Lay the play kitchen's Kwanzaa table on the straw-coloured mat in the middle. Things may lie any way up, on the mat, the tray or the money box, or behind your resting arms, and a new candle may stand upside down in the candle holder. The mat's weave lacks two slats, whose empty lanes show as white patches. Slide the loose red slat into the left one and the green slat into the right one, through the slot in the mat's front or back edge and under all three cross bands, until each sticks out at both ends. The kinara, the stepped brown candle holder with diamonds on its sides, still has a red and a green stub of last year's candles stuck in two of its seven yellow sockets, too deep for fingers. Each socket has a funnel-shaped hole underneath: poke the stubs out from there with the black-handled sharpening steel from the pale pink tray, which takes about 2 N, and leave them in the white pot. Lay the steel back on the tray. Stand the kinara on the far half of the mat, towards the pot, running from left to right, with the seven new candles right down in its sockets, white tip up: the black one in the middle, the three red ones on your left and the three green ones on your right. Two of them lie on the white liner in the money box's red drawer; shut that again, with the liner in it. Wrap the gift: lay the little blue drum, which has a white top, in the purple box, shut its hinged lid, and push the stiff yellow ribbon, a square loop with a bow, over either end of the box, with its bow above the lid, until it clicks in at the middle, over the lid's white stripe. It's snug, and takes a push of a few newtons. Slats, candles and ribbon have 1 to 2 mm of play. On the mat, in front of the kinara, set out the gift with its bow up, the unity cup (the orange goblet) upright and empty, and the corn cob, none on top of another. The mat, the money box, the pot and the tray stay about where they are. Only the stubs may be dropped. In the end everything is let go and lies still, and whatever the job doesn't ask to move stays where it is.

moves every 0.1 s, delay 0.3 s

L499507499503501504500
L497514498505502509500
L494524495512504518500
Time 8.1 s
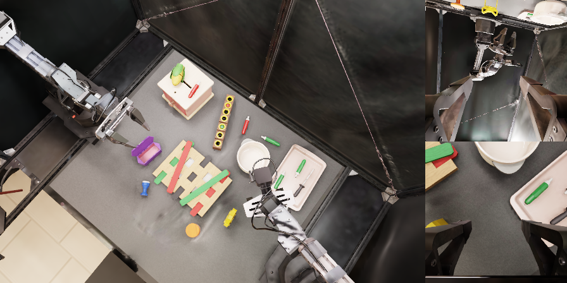C573 R538753279499595530404507474062 L445722321584515447550518585063

L494527492516505525500
L495523487516504532495
L496519483514502536495
L501510481507494538493
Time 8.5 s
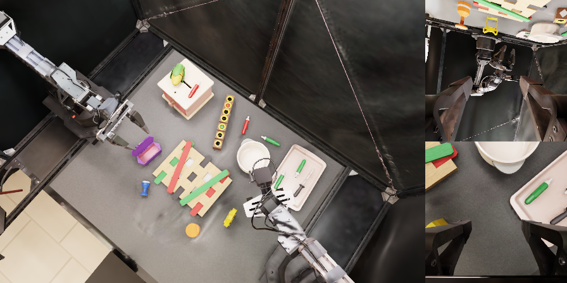C573 R538753279499595530404507474062 L443729321578533447550518585063

L506503479501487539495
L512500477499478538494
L516500476498473536500
L519501474500469532494
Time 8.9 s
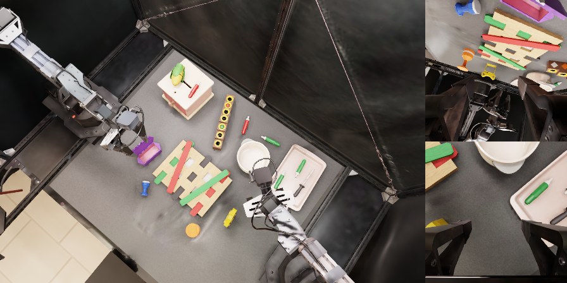C573 R538753279499595530404507474062 L442738315551574456534530589055

L521503472502468530500
L522508469503465527494
L522512468504463524500
L521518467506461520500
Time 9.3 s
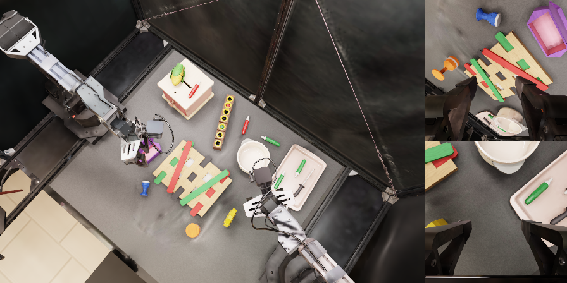C573 R538753279499595530404507474062 L446741308530590469488536593049

L521522467508460518500
L519528468508461514500
L517532471508462511500
L513526478506471507500
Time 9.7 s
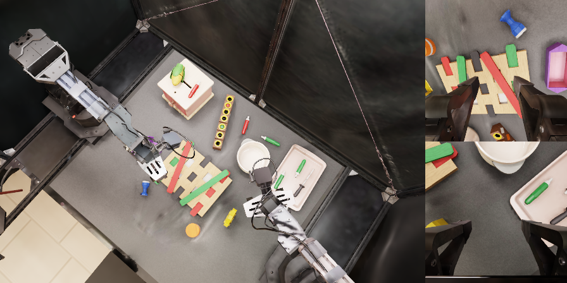C573 R538753279499595530404507474062 L454751296508599488430515570045

L509518484505480503500
L506505490502490500500
L504495494500497499500
L503490496
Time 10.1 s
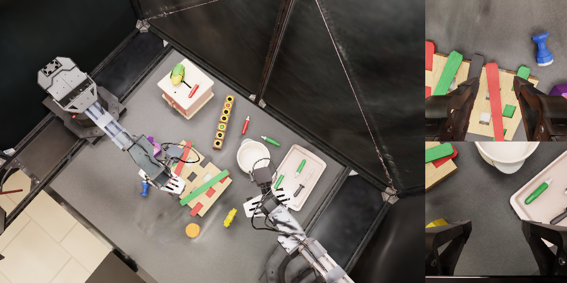C573 R538753279499595530404507474062 L458763289499600498408500540045

L503489496
L502489496
L502489496
L502491497
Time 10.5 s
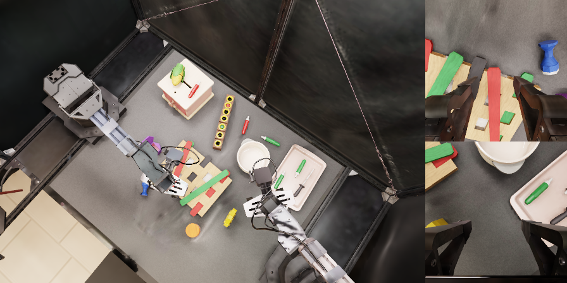C573 R538753279499595530404507474062 L458766288497600500406497535045

L501491497
L501492498
L501495499
hold
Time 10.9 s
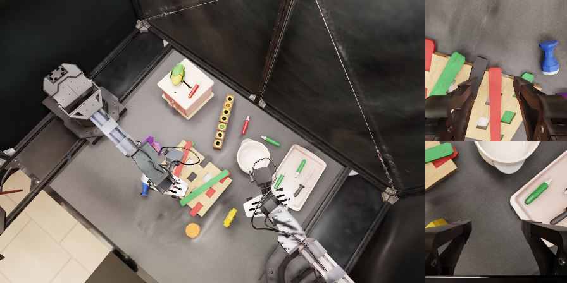C573 R538753279499595530404507474062 L459765288498600500406498535045

hold
hold
L501503500
L501506500
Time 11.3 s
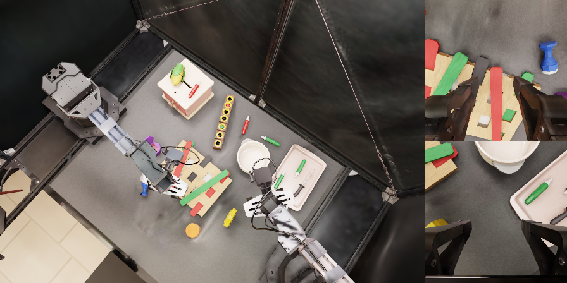C573 R538753279499595530404507474062 L459763287499600499406499535045

L501508501
L501511501
L500514503
L498515504
L498516505
L497517506
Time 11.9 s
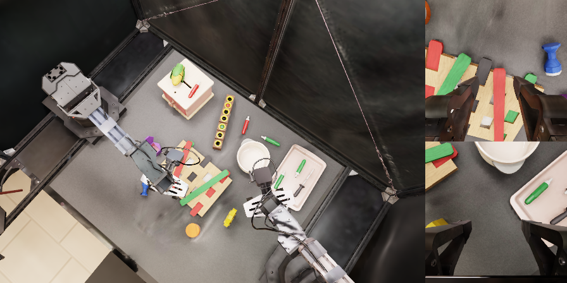C573 R538753279499595530404507474062 L460763286500600498406501535045

L497519506502499502500
L497519507502499502500
L497519507502499502500
L496519507503499502500
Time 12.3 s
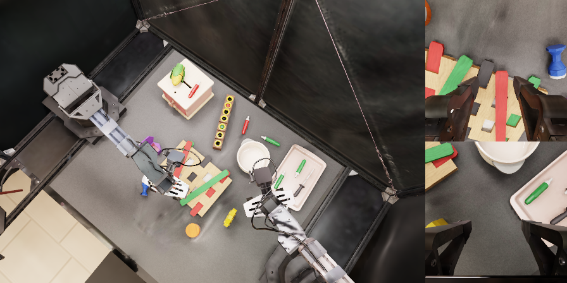C573 R538753279499595530404507474062 L460765286501600497406502535045

L497518507503499502500
L497518507502500502500
L496519507502500502500
L496517507502500503500
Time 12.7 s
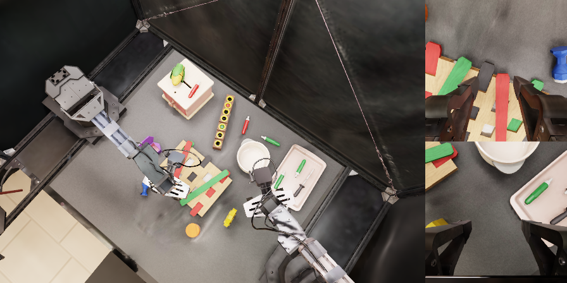C573 R538753279499595530404507474062 L461768286502600497406502534045

L495517507502500503500
L495517507502500503500
L495517507502500502500
L496517508502500502500
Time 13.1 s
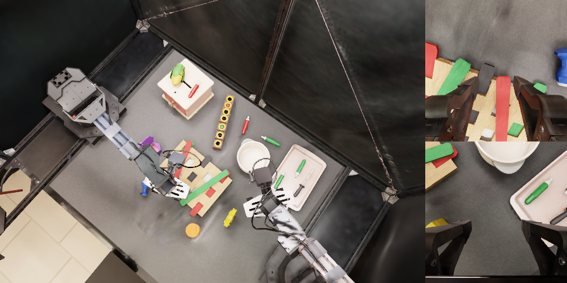C573 R538753279499595530404507474062 L461771286501600497406502534045

L495517507502500502500
L495518508502500503500
L496517508503500503500
L495516508502500503500
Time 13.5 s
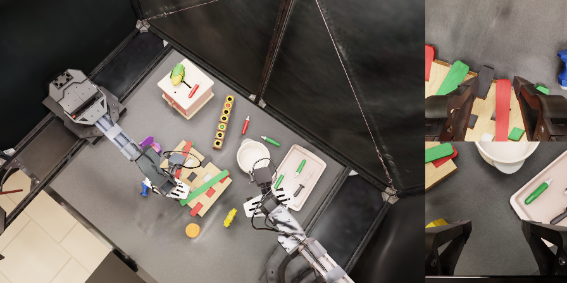C573 R538753279499595530404507474062 L461773286502600497406503534045

L496513507
L497511507
L496511508502500502500
L496511507
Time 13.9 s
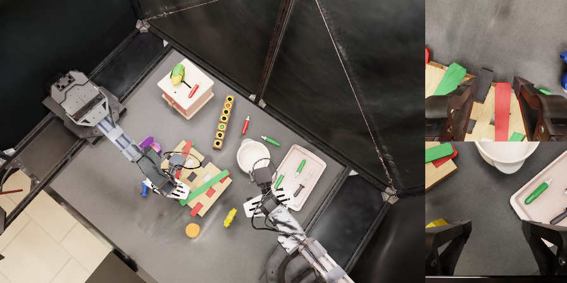C573 R538753279499595530404507474062 L461775286501600497406502534045

L495511508502500502500
L500500500500500500500
hold
L500499501
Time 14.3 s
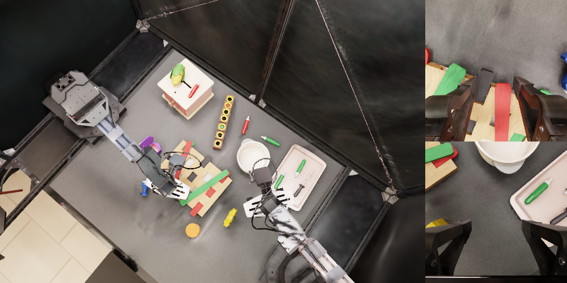C573 R538753279499595530404507474062 L460776286501600497406502534045

hold
L501500501500500500460
L501500501500500500460
L500500501500500500469
L500500501500500500479
L500500501500500500479
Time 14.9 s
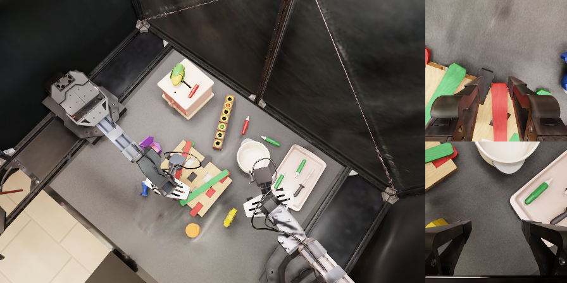C573 R538753279499595530404507474062 L460776286501600497406502534026

L500500501500500500479
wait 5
R497494504499502500500 L500497500
R493488509499504501500 L500494499
R482478521497510503500 L498485496
R472470531496515505500 L497475493500501500490
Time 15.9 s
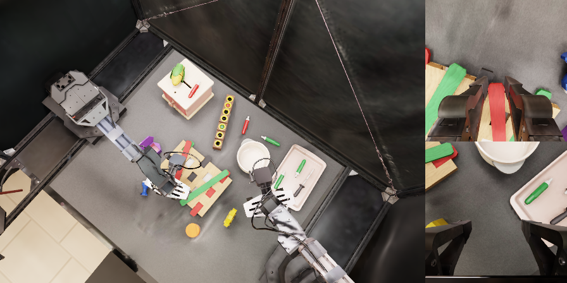C573 R538752279499595530404507474062 L460776286501600497406502534021

R463471540494519505490 L489469478499505499490
R458475544493521506490 L479469464499508499490
R454482545493521506488 L465476451499511499490
R453488545492522506493 L456484444500513500490
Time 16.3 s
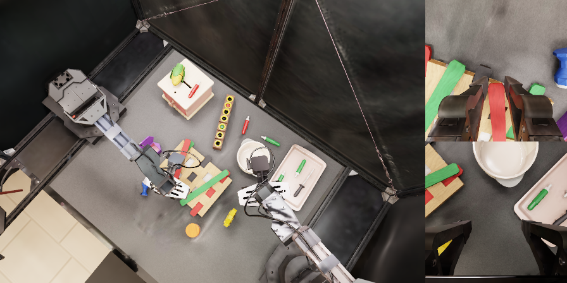C573 R531745288500597525401502489059 L459770285500600498407501536021

R452497544492522505491 L451492444500514500490
R451502544492522505494 L447501447501513501490
R450510541491521505492 L446510453501512501490
R449516539491521505494 L446515457501512500490
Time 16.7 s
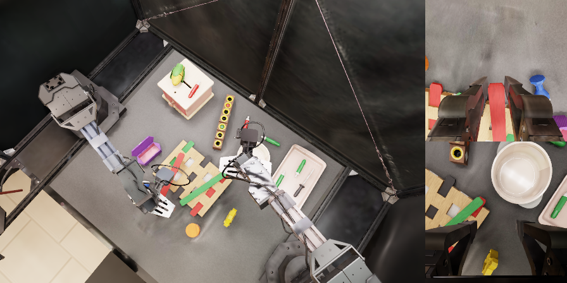C573 R518741302499599516401497514047 L447764271500600498412501547021

R451525536491521504495 L456521467501510500490
R452531533492521503500 L466526475500507500490
R458537526493519503500 L482523485500503500490
R463541520493516503500 L493517491
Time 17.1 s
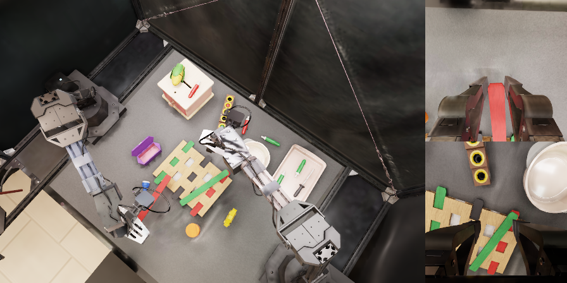C573 R503748317498600505409496541038 L429767256499600499420500561021

R473535512496511502500 L498509495
R481529506498507501500 L498504495
R487514503500503501500 L498502497
R489503501 L498502497
